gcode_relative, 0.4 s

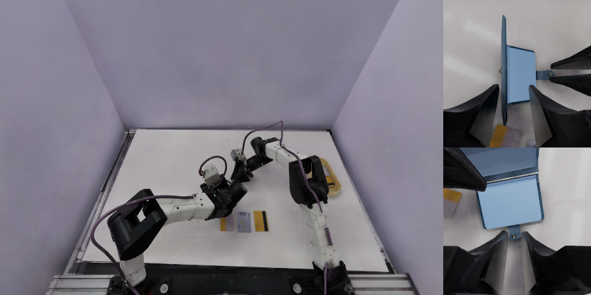R 405 -26 48, -27 86 -43, 96 28 -4, 17. L 339 44 77, 85 21 -49, 37 -89 25, 46. Camera -121 20 857, 66 1 -75, 0 -100 -1

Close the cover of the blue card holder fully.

T1 G91 G1 X-1.5 Y-5.7 Z-6.3 A-1.1 B0.2 C-0.1 S41.6
T2 G91 G1 X-0.4 Y-0.3 Z0.3 A-0.1 B-0.1 C0.1 S45.5
